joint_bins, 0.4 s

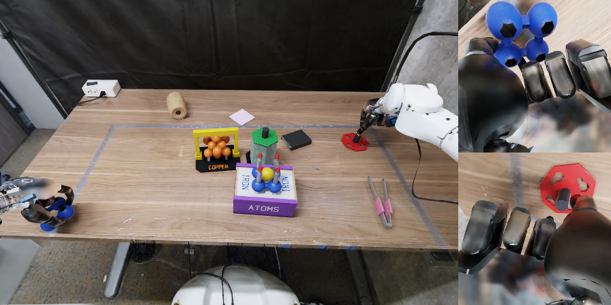R joints -19 -49 -42 -77 -35 -25 37, 670 -430 61, 0 1 -100, -84 55 1, 38, tips -24 -136 242, -22 -187 243, -3 -138 146, 20 -138 142, 36 -148 131. L joints 115 58 -34 -110 36 -9 -12, 351 477 50, 0 1 -100, 99 15 0, 35, tips -31 145 230, -32 190 231, -6 148 137, 11 154 131, 27 162 117. Camera 30 23 631, 68 1 -73, 1 -100 -1

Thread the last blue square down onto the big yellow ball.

128 128 128 128 128 128 128 109 128 128 128 128 128 128 128 128 128 128 128 128 128 128 128 136 121 112 71 123 162 92 56 128 128 128 128 128 128 128 128 128 128 128 128 128 128 128
